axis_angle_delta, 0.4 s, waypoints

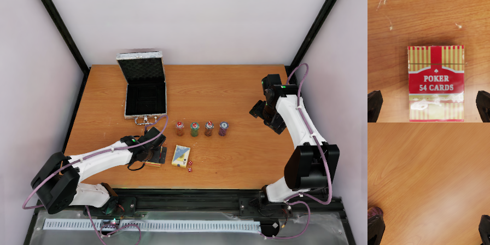R 300 -321 165, 16 -16 -97, -70 -72 0, 89. L 210 153 56, 37 -4 -93, -13 -99 -1, 89. Camera -172 -6 965, 51 2 -86, 1 -100 -2

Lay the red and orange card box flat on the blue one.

right position: -0.1 -0.1 0.2; rotation: -0.21 -0.43 0.88 0.4; gripper: 8.9
left position: 0.5 -0.8 -2.5; rotation: 0.18 0.29 0.94 0.3
